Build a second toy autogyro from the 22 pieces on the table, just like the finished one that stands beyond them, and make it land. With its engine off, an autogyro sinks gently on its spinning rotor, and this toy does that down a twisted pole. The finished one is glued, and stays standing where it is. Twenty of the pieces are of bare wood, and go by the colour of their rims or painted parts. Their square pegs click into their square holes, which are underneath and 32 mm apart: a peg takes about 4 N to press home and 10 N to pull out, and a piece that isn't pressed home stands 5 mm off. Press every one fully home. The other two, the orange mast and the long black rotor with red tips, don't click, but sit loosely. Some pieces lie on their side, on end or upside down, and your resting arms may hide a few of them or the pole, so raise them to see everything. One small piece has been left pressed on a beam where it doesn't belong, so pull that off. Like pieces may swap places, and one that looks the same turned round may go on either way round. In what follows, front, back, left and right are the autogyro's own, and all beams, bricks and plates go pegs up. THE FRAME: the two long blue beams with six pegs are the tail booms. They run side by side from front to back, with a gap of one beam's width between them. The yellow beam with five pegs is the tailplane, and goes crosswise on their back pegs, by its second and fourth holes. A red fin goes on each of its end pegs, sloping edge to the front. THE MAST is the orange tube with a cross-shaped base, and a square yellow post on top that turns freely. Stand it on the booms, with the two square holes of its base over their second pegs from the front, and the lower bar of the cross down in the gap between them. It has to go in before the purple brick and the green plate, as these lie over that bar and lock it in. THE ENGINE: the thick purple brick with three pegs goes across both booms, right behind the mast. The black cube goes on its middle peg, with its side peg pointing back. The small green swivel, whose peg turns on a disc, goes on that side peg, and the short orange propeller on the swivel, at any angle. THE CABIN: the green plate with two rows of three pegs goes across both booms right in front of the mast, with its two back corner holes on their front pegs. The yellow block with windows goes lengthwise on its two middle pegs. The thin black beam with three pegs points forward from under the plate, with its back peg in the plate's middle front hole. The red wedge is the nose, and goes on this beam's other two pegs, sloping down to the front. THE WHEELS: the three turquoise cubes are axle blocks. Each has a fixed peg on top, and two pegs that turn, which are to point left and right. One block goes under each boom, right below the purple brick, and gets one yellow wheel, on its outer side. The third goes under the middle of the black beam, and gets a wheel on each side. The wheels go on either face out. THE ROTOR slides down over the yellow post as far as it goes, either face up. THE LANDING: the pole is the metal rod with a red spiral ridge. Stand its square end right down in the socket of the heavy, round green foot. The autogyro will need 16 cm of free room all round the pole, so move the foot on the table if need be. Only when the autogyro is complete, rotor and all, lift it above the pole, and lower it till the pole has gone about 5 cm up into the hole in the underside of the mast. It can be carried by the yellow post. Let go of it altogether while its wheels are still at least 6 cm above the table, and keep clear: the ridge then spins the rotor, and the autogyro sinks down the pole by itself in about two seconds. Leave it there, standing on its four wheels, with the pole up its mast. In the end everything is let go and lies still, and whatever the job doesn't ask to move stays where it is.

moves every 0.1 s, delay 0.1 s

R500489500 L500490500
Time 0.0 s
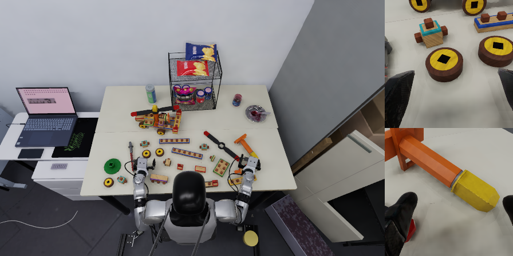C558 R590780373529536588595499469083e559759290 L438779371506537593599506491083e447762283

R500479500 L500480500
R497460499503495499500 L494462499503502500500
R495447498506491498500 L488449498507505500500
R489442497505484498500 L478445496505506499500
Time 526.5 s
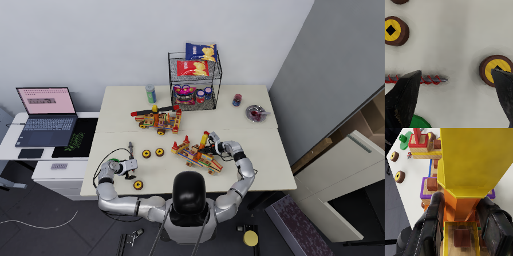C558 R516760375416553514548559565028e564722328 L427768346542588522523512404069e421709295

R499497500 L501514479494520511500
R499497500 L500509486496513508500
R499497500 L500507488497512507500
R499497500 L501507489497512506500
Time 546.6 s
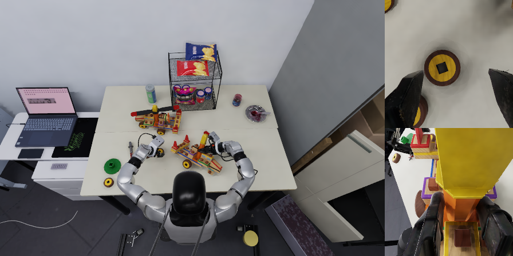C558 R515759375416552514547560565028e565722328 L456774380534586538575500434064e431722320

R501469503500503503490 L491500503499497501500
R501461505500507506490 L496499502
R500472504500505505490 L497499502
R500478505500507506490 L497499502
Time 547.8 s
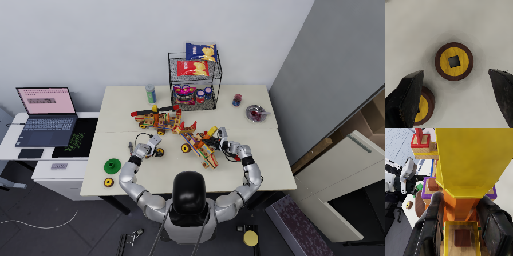C558 R520745382417532545552571547028e571724322 L453775381531587537578499437064e432722321

R507499515505514510490
R506506515505514511490
R504509513505513511490
R503516513505513511490e488532491
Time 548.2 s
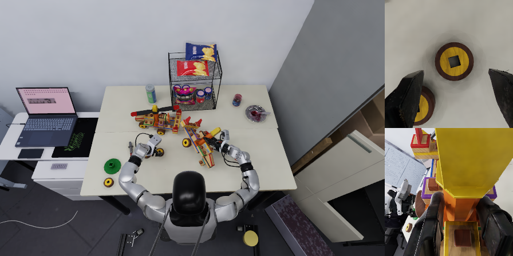C558 R522749387423522559552576539028e571734318 L453775381531587537578499437064e432722321

R504519512504512509490e485531492
R504516510504509506490
R506512508504506503490
R501509505504503502490
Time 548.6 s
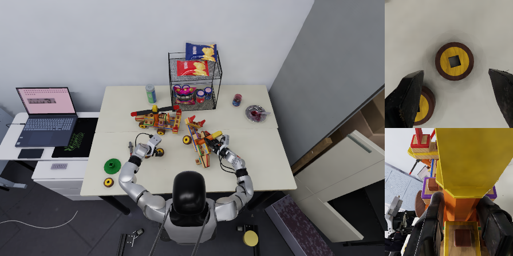C558 R524757390430514570549581533028e567743315 L453775381531587537578499437064e432722321

R497510501503501502490
R496510500
R495509499
R495507499
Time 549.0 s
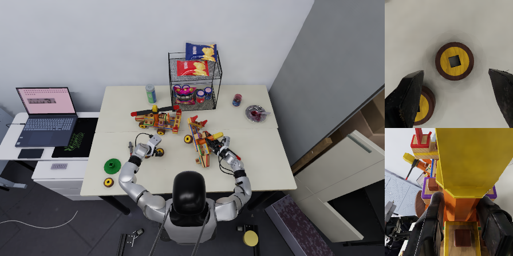C558 R525761392433512573549581532028e565745315 L453775381531587537578499437064e432722321

R494506499
R493505499502499501490
R493504499
R493500499502498501490
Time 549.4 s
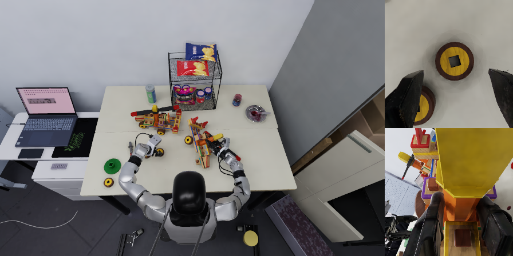C558 R526764392433512574549581531028e564746315 L453775381531587537578499437064e432722321

R494500498
R492499497502497500490
R492498498502497500490
R492498498502497500490
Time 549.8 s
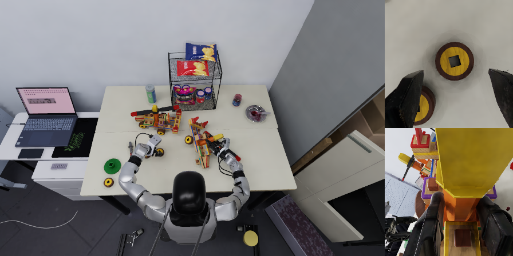C558 R526765392434511574548582532028e564746315 L453775381531587537578499437064e432722321

R492498498
R493498498
R495499498
R496499499
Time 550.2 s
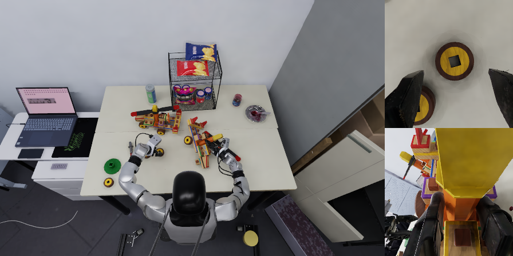C558 R525765392433510573548581533028e564746315 L453775381531587537578499437064e432722321

R498499499
hold
hold
hold
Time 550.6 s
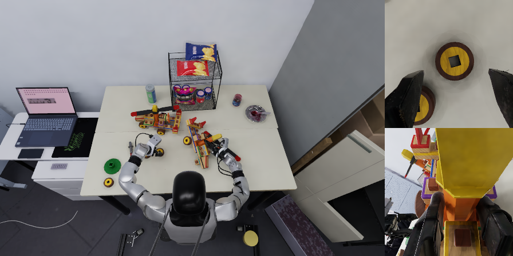C558 R524764391432510572547581534028e563746315 L453775381531587537578499437064e433723321

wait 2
L501506502
L503513503
L503519505
L504524504
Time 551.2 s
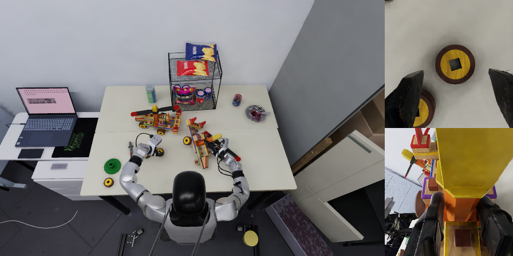C558 R524764391432510572547581534028e563746315 L454777382532587538578499437064e433724322

L502522504
L501520503
L501515502
L501511501
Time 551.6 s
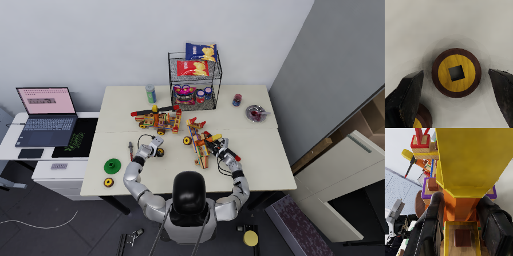C558 R524764391432510572547581534028e563746315 L455784384531587538578499437064e436727324

L500507499
L500506498
L501505498
L501505498
